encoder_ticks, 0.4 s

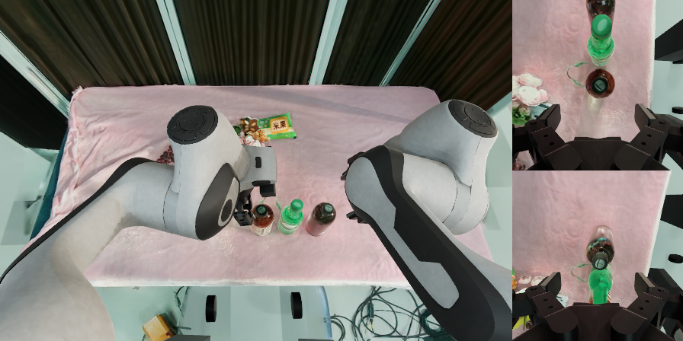R joints 4 -16 -4 -140 13 123 35, 443 -208 275, -1 21 -98, -100 -6 0, 85. L joints -15 -12 -9 -138 -17 131 28, 432 19 272, 2 -21 -98, -100 -7 0, 85. Camera 223 0 909, 40 1 -92, 3 -100 0
2095,1870,2006,456,2198,3448,2445,85,1876,1917,1942,483,1859,3536,2362,85

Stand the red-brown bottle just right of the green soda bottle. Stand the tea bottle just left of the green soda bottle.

2099,1873,2004,457,2198,3450,2446,85,1871,1924,1945,490,1860,3535,2355,85
